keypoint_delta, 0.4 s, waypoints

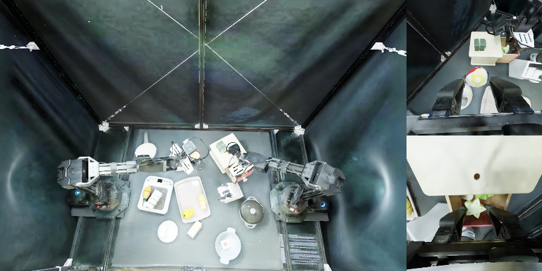R 209 1165 354, -2 100 3, 86 0 51, 44. L -31 1041 401, 60 65 46, 59 3 -81, 48. Camera 1237, 1 90 44, 100 -1 0

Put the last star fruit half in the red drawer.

R500500500538501522462500477 L515500493477492544526495473
